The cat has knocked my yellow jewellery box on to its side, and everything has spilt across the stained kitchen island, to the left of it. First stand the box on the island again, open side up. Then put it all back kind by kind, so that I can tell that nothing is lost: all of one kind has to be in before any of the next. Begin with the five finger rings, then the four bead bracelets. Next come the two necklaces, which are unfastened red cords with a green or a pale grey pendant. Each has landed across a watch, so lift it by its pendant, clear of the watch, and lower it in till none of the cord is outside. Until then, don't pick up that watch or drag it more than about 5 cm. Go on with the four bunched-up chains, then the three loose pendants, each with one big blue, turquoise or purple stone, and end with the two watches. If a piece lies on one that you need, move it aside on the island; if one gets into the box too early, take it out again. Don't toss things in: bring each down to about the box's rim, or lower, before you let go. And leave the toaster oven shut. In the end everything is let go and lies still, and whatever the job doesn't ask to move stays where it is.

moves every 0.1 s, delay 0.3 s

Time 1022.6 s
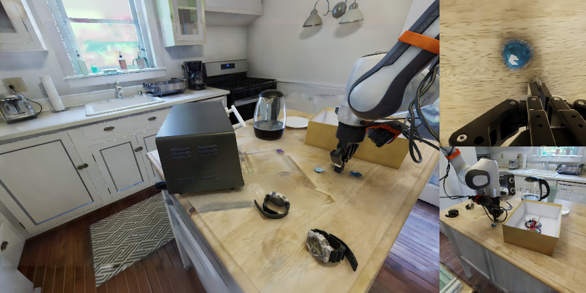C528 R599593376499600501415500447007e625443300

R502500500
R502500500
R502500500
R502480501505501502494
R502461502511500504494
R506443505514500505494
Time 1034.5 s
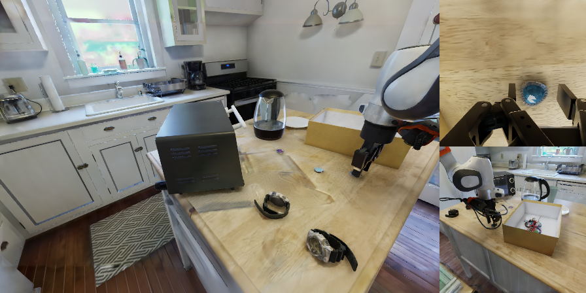C528 R611590368498600503415500448050e632439292

R495508508
R495507508
R495506507
R495505507
R496504507
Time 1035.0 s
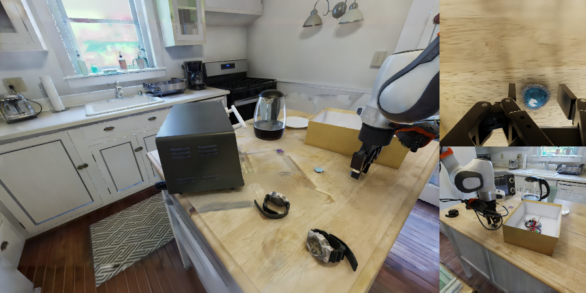C528 R611592368499600501415500448050e631440294

R496504506
R497503504
R499502502
hold
hold
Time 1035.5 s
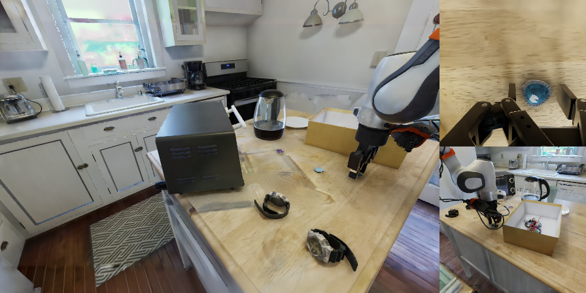C528 R610593370500600501415500447050e630441296

R501499499
R501498499
R501498499
R501498499
R501498499
R501498499
R501498499
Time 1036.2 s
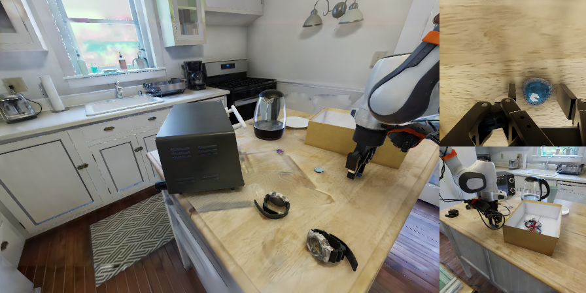C528 R610593371500600500415500447050e628441297

R501498499500500501460
R501498499500500501460
R501499498500499501460
R501500498500499500464
R501500498500499500467
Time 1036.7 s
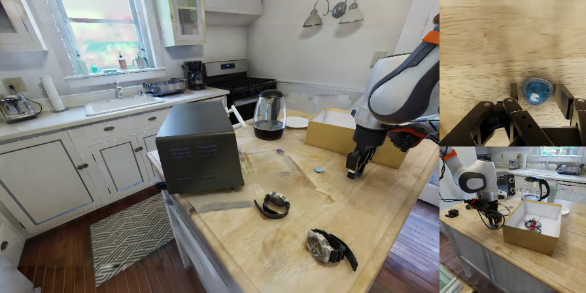C528 R610593371500600500415500448042e629441297

R501500498500499500467
R501500499500499500467
hold
hold
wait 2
R501481501505500502490
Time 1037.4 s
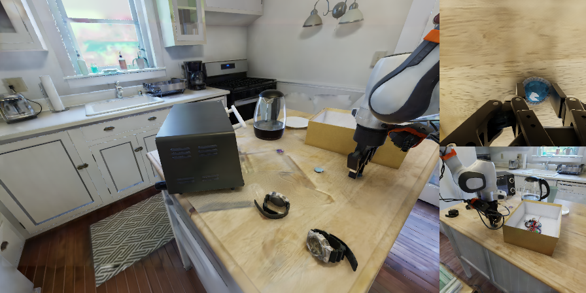C528 R610593370500600500415500448034e629441296

R501461502511500503490
R505444505514500504490
R508435506515500504490
R514434509511501503490
R521437512507502501490
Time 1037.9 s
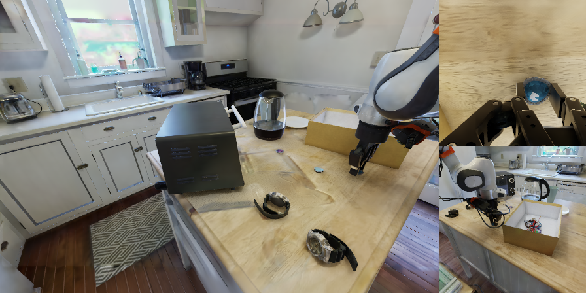C528 R610589371499600504415501447034e632439292

R527441516503502499490
R530443521502502498490
R522460518
R514477514
R508491509
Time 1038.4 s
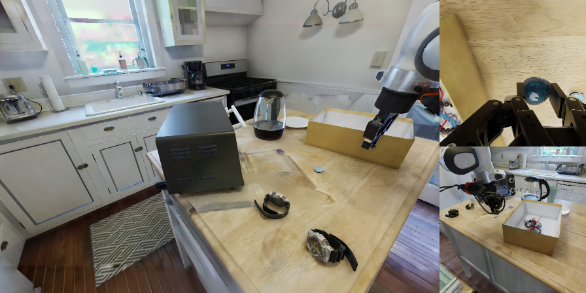C528 R616566375495599514415503447034e645435274

R505499507500500497490
R505500507500500497490
R504500507500500497490
R504500507
R503501506
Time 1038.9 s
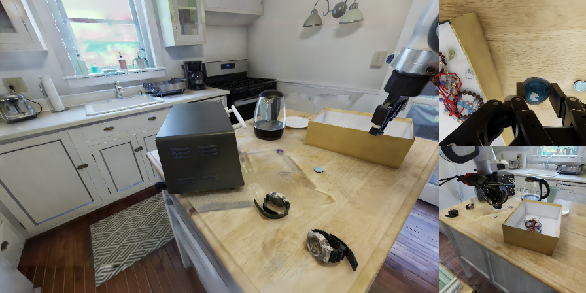C528 R620558378495599515415503448034e649435269

R502501505
R500502503
hold
hold
hold
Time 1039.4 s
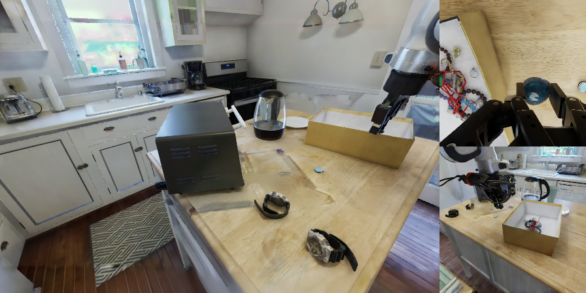C528 R621558379497599515415505447034e648435270

R498499499
R498499499
R498499499
R498499499
R499499499
